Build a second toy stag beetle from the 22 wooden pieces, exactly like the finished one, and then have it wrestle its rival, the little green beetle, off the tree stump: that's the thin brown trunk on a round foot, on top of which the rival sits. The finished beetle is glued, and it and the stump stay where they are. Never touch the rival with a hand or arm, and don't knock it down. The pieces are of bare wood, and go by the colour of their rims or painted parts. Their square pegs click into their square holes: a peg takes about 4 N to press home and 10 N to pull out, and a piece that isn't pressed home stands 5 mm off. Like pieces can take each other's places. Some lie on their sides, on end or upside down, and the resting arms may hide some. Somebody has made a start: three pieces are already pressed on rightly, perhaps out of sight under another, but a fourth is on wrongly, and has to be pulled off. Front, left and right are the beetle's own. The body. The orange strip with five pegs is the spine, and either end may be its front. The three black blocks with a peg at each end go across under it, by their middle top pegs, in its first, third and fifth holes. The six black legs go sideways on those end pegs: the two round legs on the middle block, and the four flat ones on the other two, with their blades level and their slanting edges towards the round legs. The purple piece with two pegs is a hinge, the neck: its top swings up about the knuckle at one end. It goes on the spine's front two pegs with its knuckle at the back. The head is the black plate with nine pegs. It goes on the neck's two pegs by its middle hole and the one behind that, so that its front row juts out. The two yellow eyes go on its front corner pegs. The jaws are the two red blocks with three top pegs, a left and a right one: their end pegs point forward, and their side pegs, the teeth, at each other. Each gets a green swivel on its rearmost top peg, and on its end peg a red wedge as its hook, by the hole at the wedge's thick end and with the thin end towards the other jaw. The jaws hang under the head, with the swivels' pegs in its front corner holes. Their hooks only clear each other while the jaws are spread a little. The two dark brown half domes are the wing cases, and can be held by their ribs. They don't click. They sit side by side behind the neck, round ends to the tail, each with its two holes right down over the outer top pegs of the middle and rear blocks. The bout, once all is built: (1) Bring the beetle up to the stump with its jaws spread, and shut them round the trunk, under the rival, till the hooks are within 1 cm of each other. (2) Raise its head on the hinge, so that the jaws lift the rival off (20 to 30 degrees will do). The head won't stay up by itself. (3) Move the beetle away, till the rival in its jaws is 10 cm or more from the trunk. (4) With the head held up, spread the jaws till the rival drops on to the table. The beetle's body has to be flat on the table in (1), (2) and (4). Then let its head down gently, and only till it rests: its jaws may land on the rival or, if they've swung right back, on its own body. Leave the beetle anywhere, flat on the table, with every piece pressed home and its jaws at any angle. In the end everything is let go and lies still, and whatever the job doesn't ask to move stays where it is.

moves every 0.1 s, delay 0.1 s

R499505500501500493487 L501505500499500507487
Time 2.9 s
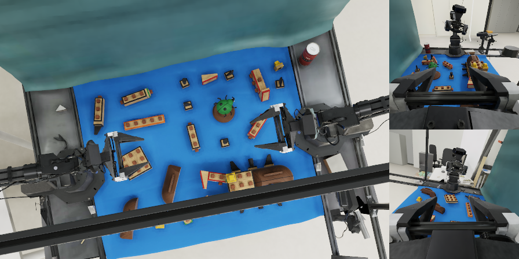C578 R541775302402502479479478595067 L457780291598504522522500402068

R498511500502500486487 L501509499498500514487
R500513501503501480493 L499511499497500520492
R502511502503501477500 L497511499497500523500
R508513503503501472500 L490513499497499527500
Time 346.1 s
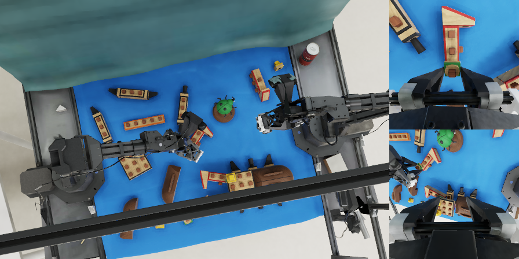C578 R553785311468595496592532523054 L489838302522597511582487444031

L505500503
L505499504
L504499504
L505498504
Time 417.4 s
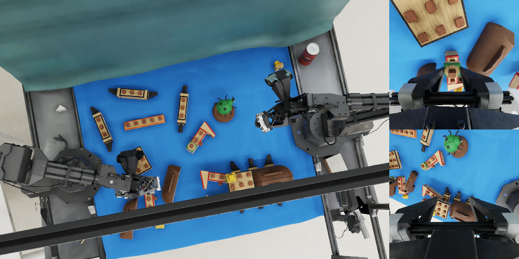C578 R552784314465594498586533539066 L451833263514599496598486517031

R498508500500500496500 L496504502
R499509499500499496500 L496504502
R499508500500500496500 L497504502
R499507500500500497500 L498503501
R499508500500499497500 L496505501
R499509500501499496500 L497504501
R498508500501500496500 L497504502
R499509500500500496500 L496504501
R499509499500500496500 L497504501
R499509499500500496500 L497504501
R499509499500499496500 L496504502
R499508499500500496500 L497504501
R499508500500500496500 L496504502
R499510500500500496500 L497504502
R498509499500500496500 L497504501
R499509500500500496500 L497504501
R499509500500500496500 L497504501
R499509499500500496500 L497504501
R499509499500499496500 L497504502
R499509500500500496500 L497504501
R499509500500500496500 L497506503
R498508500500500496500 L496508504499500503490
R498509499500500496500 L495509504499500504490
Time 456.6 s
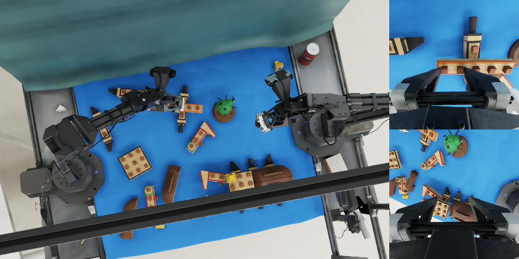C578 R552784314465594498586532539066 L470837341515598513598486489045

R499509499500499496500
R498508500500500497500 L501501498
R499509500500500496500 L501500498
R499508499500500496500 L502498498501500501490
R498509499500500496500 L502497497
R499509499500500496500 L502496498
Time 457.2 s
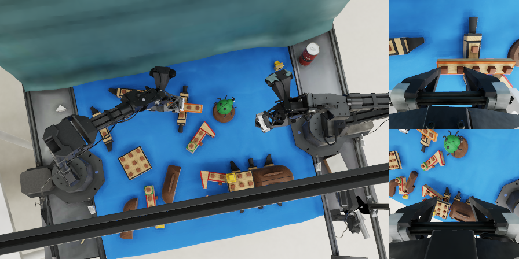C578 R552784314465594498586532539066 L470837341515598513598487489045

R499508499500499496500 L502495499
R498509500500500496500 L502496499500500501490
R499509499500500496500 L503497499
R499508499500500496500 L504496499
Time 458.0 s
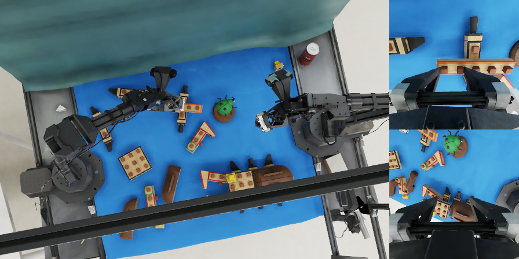C578 R552784314465594498586532539066 L470837342513598513599488489045

R498509499500500496500 L505496500
R499509500500500496500 L506495501
R499509499500499496500 L505496500
R498509500500499496500 L505498500
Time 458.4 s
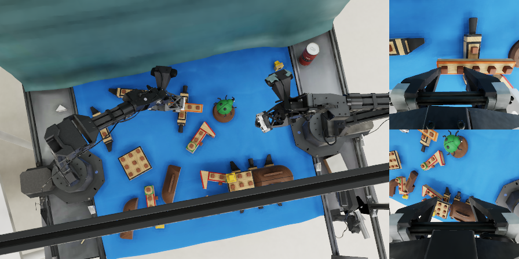C578 R552784314465594498586532539066 L471837342513598513599488489045

R499508500500500496500 L505497501499500501490
R498508500501500496500 L506496500497500503490
R498509500500500496500 L505496500496501504490
R498508499500499496500 L505497500495500504490
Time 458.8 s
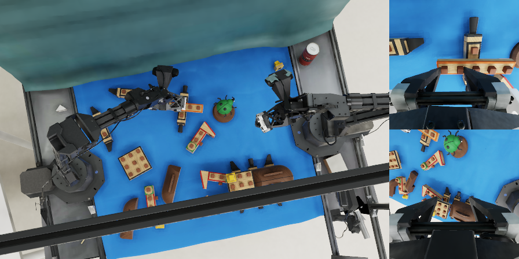C578 R552784314465594498586532539066 L471837342510599510599491489045

R499508499500499496500 L505499501495500505490
R499508499500499496500 L504499500495500506490
R499509499500499496500 L504497501495500505490
R498508500500500496500 L504497499495500506490
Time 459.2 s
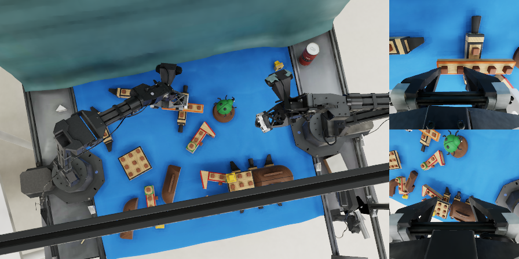C578 R552784314466594498586532539066 L471837342503600504599497490045

R499508499500499496500 L504495498497500503490
R498508500501499496500 L503494500
R499509499500499496500 L503495499
R498508500500499497500 L503496499
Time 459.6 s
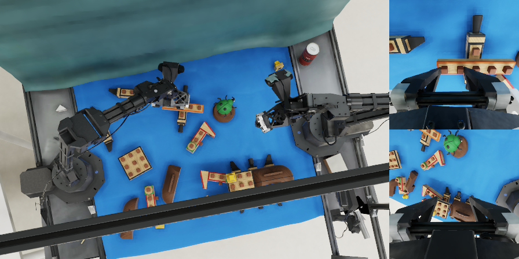C578 R552784314466594498586532539066 L472837342499600501600501490045

R498508500501499496500 L500500500
R498508500500500496500
R499509499500500496500
R499509500500500496500
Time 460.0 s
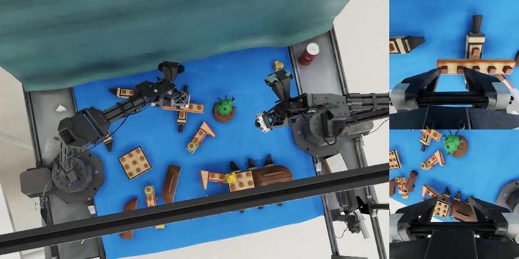C578 R552784314466594498586532540066 L472837343500600501599501490045

R498508500500499497500 L501499499
R498508500500500497500
R498509500500500496500
R499509500500499496500
R499508500500500496500
R499508500500500496500
R499508500500500496500
R499508500501500496500
R499509500501500496500
R499508500500500496500
R499509500500500496500
R498508500500500496500
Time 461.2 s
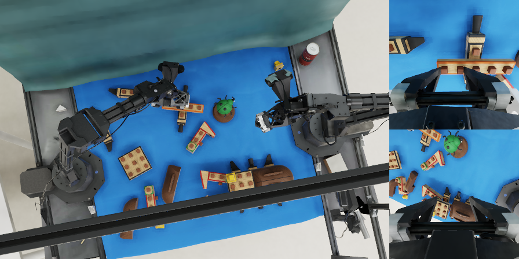C578 R552784314465594498586532540066 L472837343500600501599500490045

R499508499500499497500
R498507499500500497500
R499509499500500496500
R499509499500500496500
R499508500500500496500
R499509500500499496500
R499508500500500496500
R499508499500500496500
R499509500501500496500
R499508500500499496500
R499508499500499496500
R499509499500500496500
R499509500500500496500
R499508500500500496500
R499508500501500496500 L499502499500500501490
R498509500500500496500 L498505499499500502490
R499509500500499496500 L499507499
R498508500500500496500 L499507499
R499509500500500496500 L497510497499501503490
R498508500500499496500 L495511495499501504490
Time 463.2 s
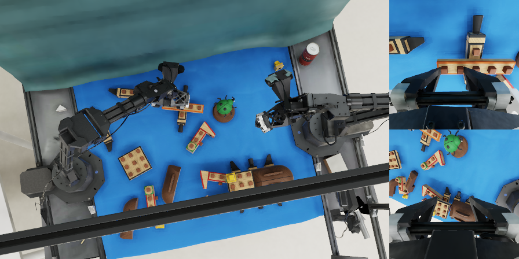C578 R552784314465594498586532539066 L472837343499600501599501490045

R499509500500500496500 L496510496499501503490
R499509500500500496500 L495512497498500503490
R499509500500499496500 L496513496498501503490
R499509500500500496500 L495515496498500504490
R498508501501500496500 L494517496498500504490
R499508500501500496500 L500500500500500500490
R499509500500499496500 L500500500
R499509500500500496500
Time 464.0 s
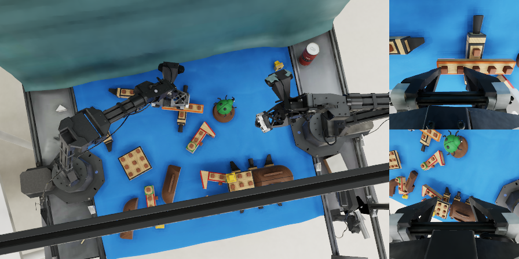C578 R552784314465594498586532540066 L472838343499600501599501490045

R499509500500500496500 L499503499
R498508499500500496500 L499503498
R498508499500500496500 L499502498
R498509500500500496500 L500496499
R498508500501500496500 L501489500500500500490
R499508500500500496500 L502484501
R499508500500499496500 L502481502
R499508499500500497500 L504477503502500498490
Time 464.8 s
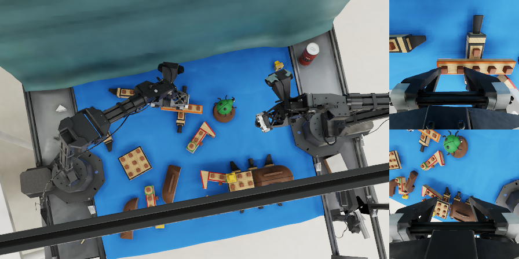C578 R553784314466594498586532539066 L470837342497600499599503490045

R498508499500500496500 L505477503502500497490
R498509500500499496500 L505480505503500497490
R499508500500499496500 L505484504503500497490
R499508500500499496500 L504487504502500498490
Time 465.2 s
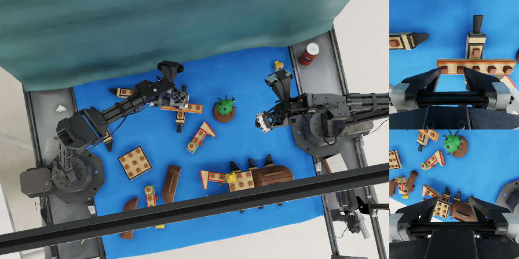C578 R552784314465594498586532540066 L470834342497600499599503490045

R499509500500500496500 L505488504502500498490
R498509500501500496500 L505488504502500497490
R499509500500500496500 L505489503502500497490
R498508500501500496500 L504490504502500498490
